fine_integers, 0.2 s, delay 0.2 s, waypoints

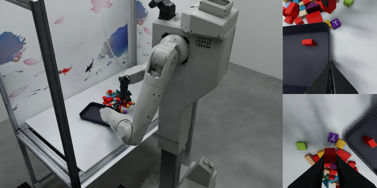R 468 -101 66, -1 0 -100, 60 80 0, 28. L 446 66 32, 17 -61 -78, -99 -12 -12, 3. Base. Camera -517 1279 1311, 43 -71 -56, -86 -52 0
46774,-10062,6635,-9890,-29699,3,2822,44563,6595,3157,19615,-18112,8045,283,0,0,0

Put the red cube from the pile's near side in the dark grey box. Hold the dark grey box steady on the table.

46781,-10086,7807,-9850,-29753,-76,1890,44378,6562,3018,19640,-18031,7823,0,-52,-21,9
